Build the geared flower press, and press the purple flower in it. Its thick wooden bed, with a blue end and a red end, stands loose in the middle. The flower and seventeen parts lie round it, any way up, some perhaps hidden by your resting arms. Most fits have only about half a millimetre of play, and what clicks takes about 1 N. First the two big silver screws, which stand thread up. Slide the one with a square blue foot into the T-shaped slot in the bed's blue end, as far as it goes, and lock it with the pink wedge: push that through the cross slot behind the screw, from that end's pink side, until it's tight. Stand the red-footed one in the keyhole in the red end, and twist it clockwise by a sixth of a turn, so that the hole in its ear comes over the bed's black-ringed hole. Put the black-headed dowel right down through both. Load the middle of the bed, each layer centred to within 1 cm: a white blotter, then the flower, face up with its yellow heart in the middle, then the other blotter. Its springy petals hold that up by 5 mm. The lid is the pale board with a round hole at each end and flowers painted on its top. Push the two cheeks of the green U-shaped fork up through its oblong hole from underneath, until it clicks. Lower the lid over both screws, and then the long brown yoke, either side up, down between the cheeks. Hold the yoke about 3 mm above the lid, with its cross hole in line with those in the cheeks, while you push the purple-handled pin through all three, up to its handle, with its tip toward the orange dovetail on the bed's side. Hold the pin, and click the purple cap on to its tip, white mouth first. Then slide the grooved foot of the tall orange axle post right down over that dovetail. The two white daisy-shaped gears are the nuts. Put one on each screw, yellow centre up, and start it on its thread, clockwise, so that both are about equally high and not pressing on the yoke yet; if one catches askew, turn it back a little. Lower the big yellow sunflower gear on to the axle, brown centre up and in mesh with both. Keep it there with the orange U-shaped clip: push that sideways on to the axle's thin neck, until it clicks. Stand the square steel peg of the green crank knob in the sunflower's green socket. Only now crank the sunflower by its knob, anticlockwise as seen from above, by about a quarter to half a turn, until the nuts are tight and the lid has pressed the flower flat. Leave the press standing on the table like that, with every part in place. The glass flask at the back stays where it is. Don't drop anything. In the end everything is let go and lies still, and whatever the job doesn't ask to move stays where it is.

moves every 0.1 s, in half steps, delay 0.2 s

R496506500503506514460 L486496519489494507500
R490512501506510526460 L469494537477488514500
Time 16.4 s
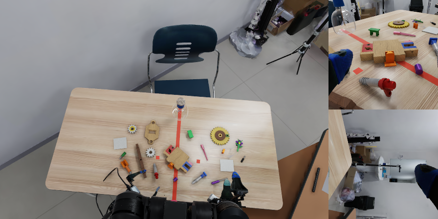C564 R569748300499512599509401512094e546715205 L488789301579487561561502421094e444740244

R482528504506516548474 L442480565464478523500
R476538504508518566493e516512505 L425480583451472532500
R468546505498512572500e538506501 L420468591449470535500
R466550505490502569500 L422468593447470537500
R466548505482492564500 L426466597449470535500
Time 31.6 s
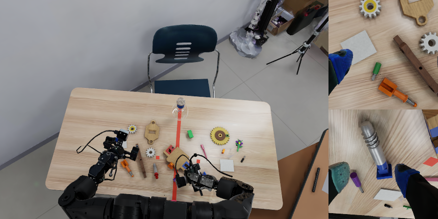C564 R547807305525597506477500597049e575738279 L456779339530573561592493462094e421716269

R502514498
R502514500
R504516500e491512487
R502516500e491514485
R500514496
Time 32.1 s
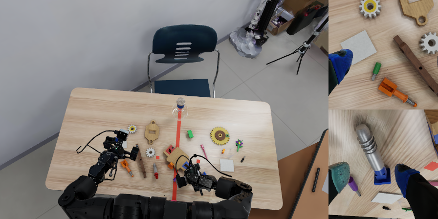C564 R548810306527596507475500597049e574739278 L456779339530573561592493462094e421716269

R500512498
R502512498
R500508498500502500460
R500504498500502500460
R498502498500500500465
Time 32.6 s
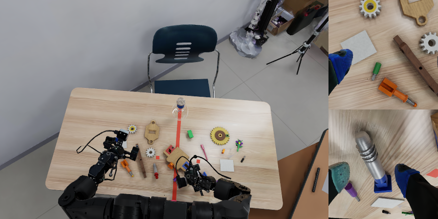C564 R548812306527596507476500597036e573740277 L456779339530573561592493462094e421716269

R500502496498500498483
R500502498500500498485
R498502498500500500485
R500502496498500500485
hold
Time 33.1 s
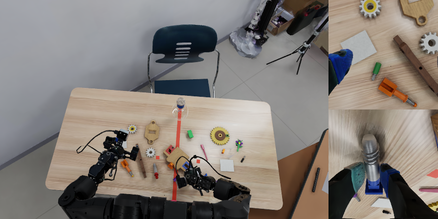C564 R548812306527596507476500597016e573740277 L456779339530573561592493462094e421716269

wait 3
R500482502503504506490 L519506492493494493486
R500462504503506512490 L541514484487488485486
R497456508508514527490 L578524471475482472492
R495462512512520541490 L601532463467478463500
R495472510515526555490 L613534460464476457500
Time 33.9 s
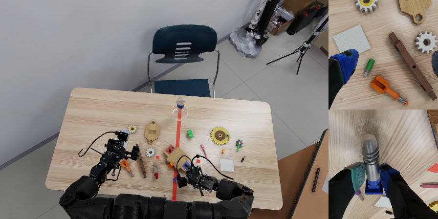C564 R547808306517598507481496598016e578737274 L462781336530577557595482473081e423720269

R493478511518530563490 L615536458464476457500
R497480510518532563490 L614536454462476457500e561580489
R499480510516532563490 L614538454460474457500e570582480
R499480510516532563490 L613538456462472457500
R499482510516532563490 L612536454462474457500
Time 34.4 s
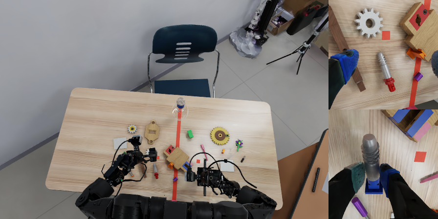C564 R543803308465591523515481597016e591729264 L488787327546579541585447507081e434735269

R501486508515532561490 L587526464471478466500
R499486508514532563490 L564520474478484476500e566540472
R499486510514534563490 L535510487489492487500e552528473
R501486512513534561490e471538470 L519504492495496492500
R493496513511528553490e460548479 L508500495
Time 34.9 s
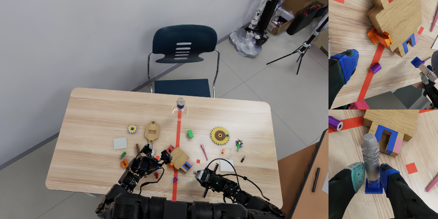C564 R540799310431553549552489585016e592728256 L507792321559574532566433533081e447746264

R491506515508524545490
R489510515507516530490 Le525510486
R491512517503510514490 Le531512483
R497504512503504506490 L508500497
R499496510 L504502496
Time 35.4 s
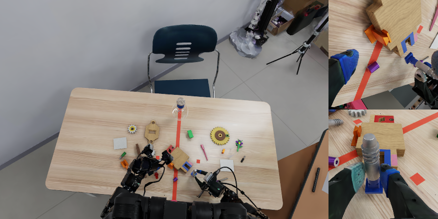C564 R536801312427525564567504574016e585737253 L507792321559574533566432533081e451748262

R501494508
R499494508
R499494508
R499494506
R498496504
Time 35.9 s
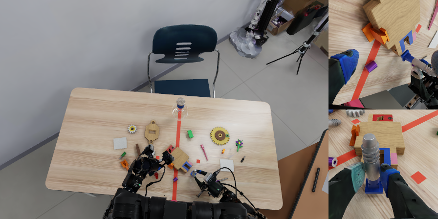C564 R536801313427524564567504574016e583738254 L507792320560573532566432533081e453748261

hold
hold
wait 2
R498502504
R495506508
R495508512
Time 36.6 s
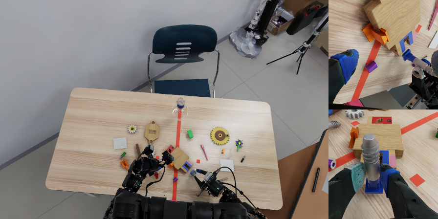C564 R536800314427523564567504574016e583738254 L507792320560573532566432533081e453748261

R497510512
R499508508
R500504502
hold
hold
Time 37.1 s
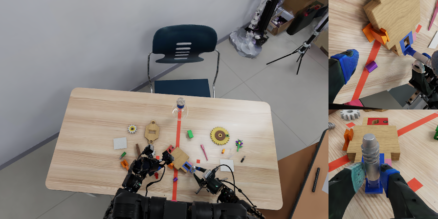C564 R535801317428522565568504573016e581740256 L507792320560573532566432533081e453748261

hold
hold
R500504496
R495508494
R496508496
R498504496
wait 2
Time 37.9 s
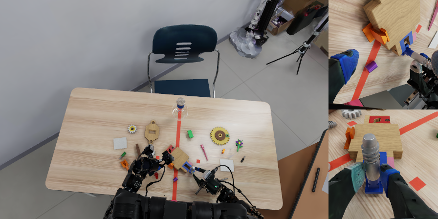C564 R535802316427522565567504574016e580740256 L507792320560573532566432533080e453748261

R498500502
R495502507
R493502509
R493500509
R494500505
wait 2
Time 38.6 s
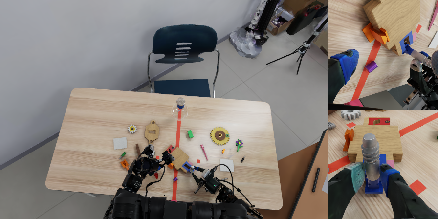C564 R534802317427522565567504574016e580741257 L507792320560573532566432533080e453748261

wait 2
R495500507
R489500509500498500490
R491500507
R493500507
R491500507500496502490
R493500507
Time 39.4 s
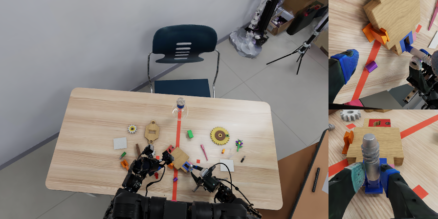C564 R532802319427522565567504574016e579741258 L507792320560573532566432533080e453748261

R493500507
R491500507
R493500507
R496500504
hold
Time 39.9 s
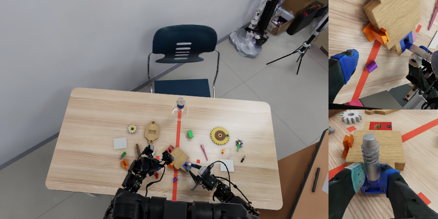C564 R530802321426522564566504575016e577742260 L507792320560573532566432533080e453748261

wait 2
R494500505
R491500507
R489498509
R489498509
R487498511
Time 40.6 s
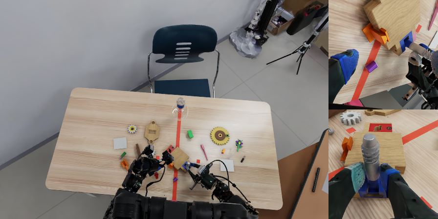C564 R528802322426522563566504575016e577742260 L507792320560573532566432533080e453748261

R489500511
R493498507
R496498502
R496498502
hold
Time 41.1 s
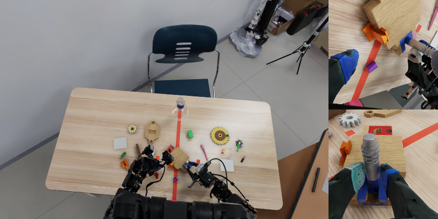C564 R527802323426522563566505575016e575743261 L507792320560573532566432533080e452748261

R498500502500498500525 L483492508507506507500
R498500500500498500525 L463484515515512515500
R498500500500500500519 L427474533527520528500
R502504496 L401466541535526537500
R515486489 L388462548540528543500
R526470482 L388462546540528543500
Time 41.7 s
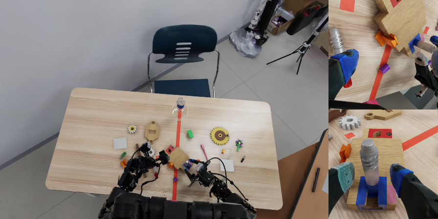C564 R526802324425521563565504576039e577742261 L496789324553577536579440514080e446744262

R534456477498504498500 L390460546540526543500
R534448479496506496500 L390460546540526543500
R532446497485510491500 L389462542538526541500
R533452515475514486500 L389464540536526541500
R534460541464522479500 L408472530527518534500
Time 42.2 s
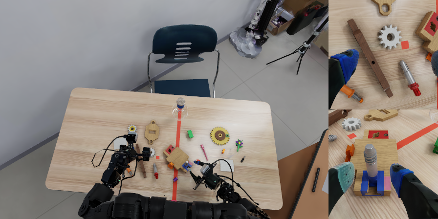C564 R534793320430530564569506572039e586735256 L469782335537576554593472475080e432734264

R535476559453528472500 L432480522518512524500
R530490568449530470500 L467492509509508513500
R531500576451532470500 L486498503503502506500
R531522574451530470500e449538585
R537536573449530468500e431534602
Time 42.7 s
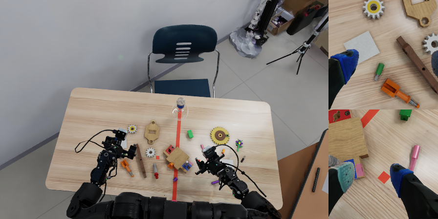C564 R544791332459573555587512548039e588731263 L455779340530573561593494463080e426727263

R534552563455528472500
R527558558464524475500
R521554532475516484500
R514542517485508491500
R513522507493504495500
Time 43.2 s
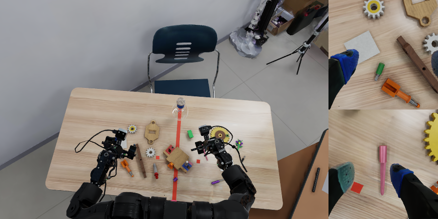C564 R549802347486594531597506525039e574736283 L455779340529573561593494463080e426727263

R506506503
R500498504
hold
hold
hold
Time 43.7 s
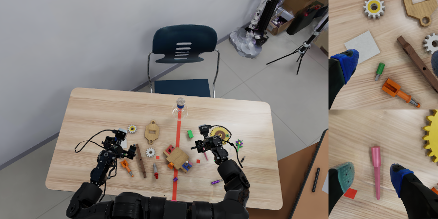C564 R551805347490596528597504523039e569736287 L455779340529573561593494463080e426727263

R500506502
R500512504
R500514502
R502514502
R500514504
R500516502
R500516502502498500500
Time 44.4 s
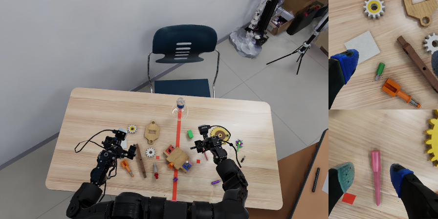C564 R551808348489595528597504523039e567736288 L455779340529573561593494463080e426727263

R502516502
R502512500
R502510502
R502512504
R502514502
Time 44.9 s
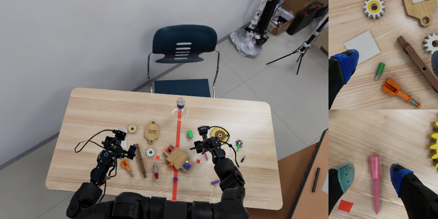C564 R551811349489595529597504524039e565736290 L455779340529573561593494463080e426727263

R500514500
R502512500
R500506500500500500461
R502504498500500498461
R502504498498500500476
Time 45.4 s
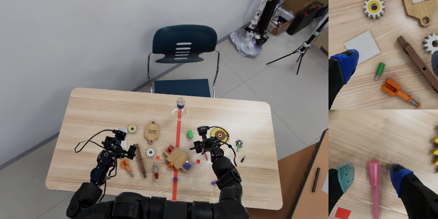C564 R551814350489595529597504524025e562735291 L455779340529573561593494463080e426727263

R502502498498502500490
R502504496500502500490
R502502498500500500490
hold
hold
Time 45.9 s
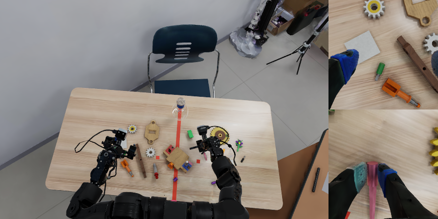C564 R551814350489595529597503524011e561735292 L455779340529573561593494463080e426727263

hold
hold
R502482498500506504490 L522506496500504496460
R504466496503510508490 L545512490499510492460
R502462496506520518490 L581526481497518488460
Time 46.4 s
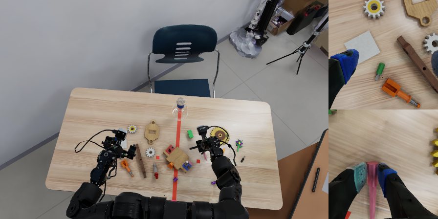C564 R551813349489595529597504523011e563736290 L455779339530574561593494463067e427728263

R497464494508530525490 L604534477495522484460
R499476488509542531490 L618536475494524480465
R501486486511548537490 L616534478496524480482
R499496484512550541490 L616534478496524482500
R503502484512552541490 L616534478496524482500
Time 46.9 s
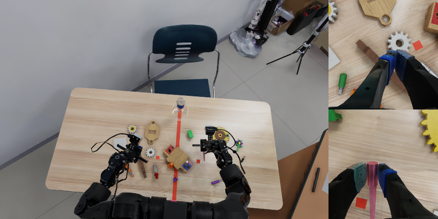C564 R551805348478589541596527494011e571739280 L478787333549571550582482446000e433735265

R501506484512552541490 L618534477496524480500
R498512482512552543490 L616534478494524482500
R500518482510552543490e461528447 L616534478494524482500
R498524482510552541490e450528454 L619530479496524482500
R501520486507542532490 L605536483497520484500
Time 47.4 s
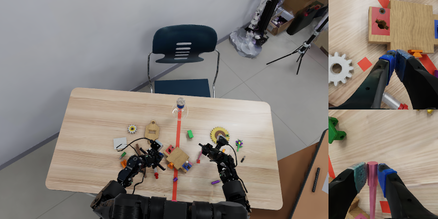C564 R551806346471573562568562460011e569745267 L504797327568565534565469431000e445743270

R503520486504530524490 L593538488497516486500
R502508496503514512490 L564532494497510492500
R500504498 L544520498499506494500
Re484504497 L522508502
Re484504499 L512502501
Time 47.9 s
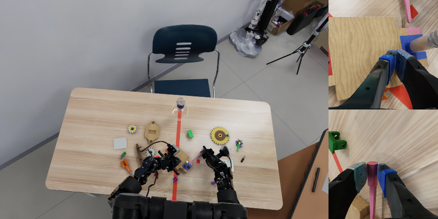C564 R551809344474565571546573450011e563748262 L521805324577559524553462424000e456748276

L506498501
L504498500
L504500500
L504500500
hold
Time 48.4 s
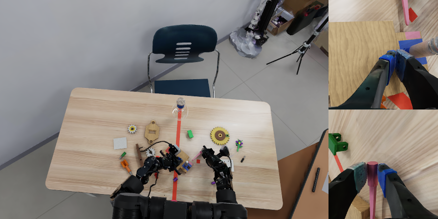C564 R551809345474564572545574450011e561749262 L522806324577559524553461424000e458748276

hold
hold
hold
R488504495 L494504503500500502500
R475508490 L487510507502500502500
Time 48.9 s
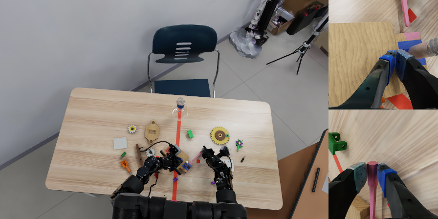C564 R551809345474565572546574450011e561749261 L523806324577559524552461424000e458748277

R479506492 L484516503
R494500499 L484520495
L485520489
L483522489
L481524488
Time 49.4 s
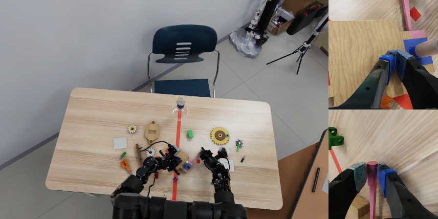C564 R549810343475565572545574449011e559749261 L522807324579556525551462423000e458748277

L481524488497500508500
L479528486495500510500e489494507
L475532484495500510500e487494507
L470536481495502510500
L468540479495502512500
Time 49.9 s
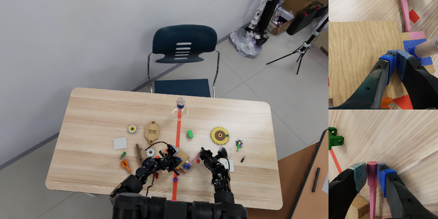C564 R549810343475565572545574449011e559749260 L522807325581553526550462423000e457748278

L468540479493502515500
L470540479493502517500
L470540481493502517500
L470540481491500517500
L470540479491500517500
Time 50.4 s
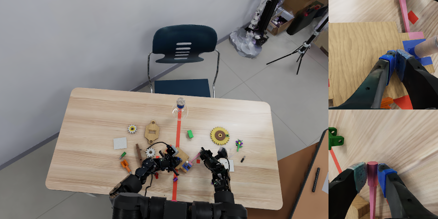C564 R549810343475565572545574449011e559749260 L522807325582551526549461422000e457747278

L470538479491500517500
L470540479491500517500
L470540479491500517500
R500498498498496502490 L470538481491500517500
R504496496494492505490 L470540479491500517500
R504498496494492505490 L470540479493500517500
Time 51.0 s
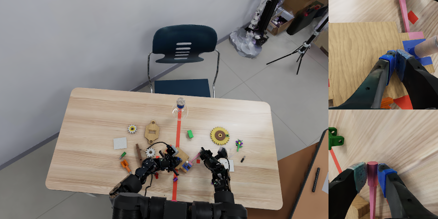C564 R549810343475565572545574449011e560749260 L522807325582551526549461422000e457747278

R502500498 L468540479493500517500
R507498505 L470540479491500517500
R506498503 L470540479491500517500
R508498503 L468540479491500517500
R508498503 L470540479491500517500
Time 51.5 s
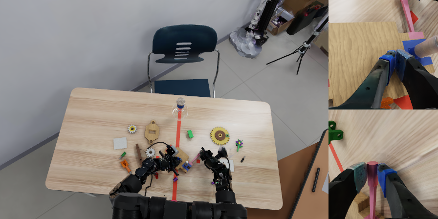C564 R548810342470566569545573449011e561749261 L522807325582551526549461422000e457747278

R506500501 L470540479491502517500
R504500502 L470540479491502517500
R504500502 L470540479491500517500
L470540479491500517500
L470540479491500517500
R500500498 L470540479491500517500
R496500496 L470540479491500517500
R492498495 L470540481491500517500
R492498495 L470540479491500517500
R493500493 L470538479491500517500
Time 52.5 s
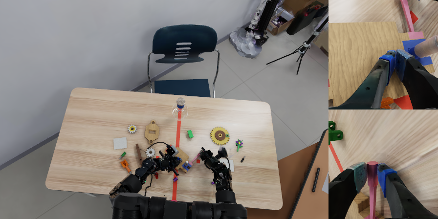C564 R548810342470566569545573449011e561749261 L522807325582551526549461422000e457747278

R493500493 L470540479491500517500
R494500497 L470540479493500517500
R494500499 L470540479493500517500
R496500500 L470540479491500517500
R496500498 L470540479491500517500
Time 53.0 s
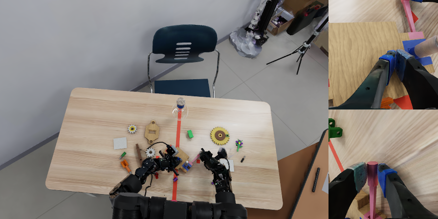C564 R548810341471566569545573449011e560749259 L522807325582551526549461422000e457747278

R496500500 L470540481491500517500
R496500498 L470540481491500517500
L470540479491500517500
L468540479491500517500
L470540479491500517500
L470540479491500517500
R496500496500500500507 L470540479491500517500
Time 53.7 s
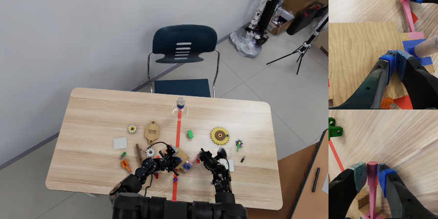C564 R547810341470566569545573449011e560749259 L522807325582551526549461422000e457747278

R491500493 L470540479491500517500
R491500493 L470540479491500517500
R491500493 L470540479491500517500
R493500491 L470540481491500517500
R493500493 L470540481491500517500
R491502491 L470538479491500517500
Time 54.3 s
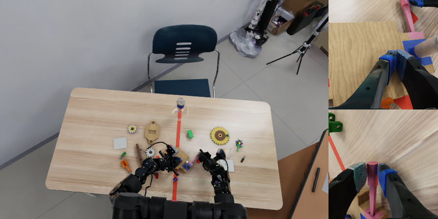C564 R545810339471566569545573449012e559749257 L522807325582551526549461422000e457747278

R489502489 L470540479491500517500
R489502489 L470540479491502517500
R487502489 L470540479493502517500
R485504487 L470540479493500517500
R487504489 L470540481491500517500
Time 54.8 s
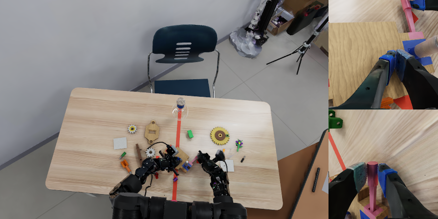C564 R544809338472566570545573449012e559749255 L522807325582551526549461422000e457747278

R487504487 L470540479491500517500
R484504483 L470540479491500517500
R487504485 L470540479491500517500
R487504487 L470538481491500517500
R485504485 L468540479491500517500
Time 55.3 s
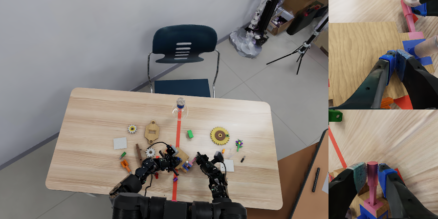C564 R542809336472565570545574450012e558749253 L522807325582551526549461422000e457747278

R487504487 L470540479491500517500
R485504485 L470540479493500517500
R480506482498498500500 L470540481493500517500
R482506483 L470540479491500517500
R485504485 L470540479491500517500
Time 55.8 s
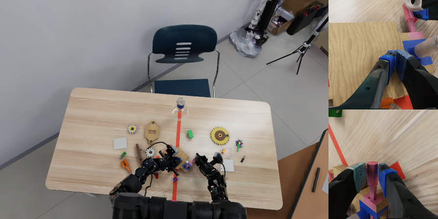C564 R541809335473565571546573450012e557749252 L522807325582551526549461422000e457747278

R485502485 L470540479491500517500
R487504485 L470538479491500517500
R489508485 L470540479491500517500
R489508487 L470540479491500517500
R489506489 L470540481491500517500
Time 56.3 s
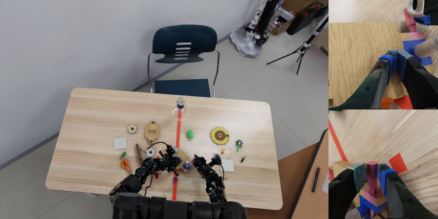C564 R540809334474565571547573450011e556749250 L522807324582551526549461422000e457747278

R491506491 L470540481491500517500
R491506489 L470540481491500517500
R491504491 L470540481493500517500
R496502496 L470540481493500517500
L470540481491500517500
L470540481491500517500
R495502494500498500490 L470540481491500517500
R491502493 L470538481491500517500
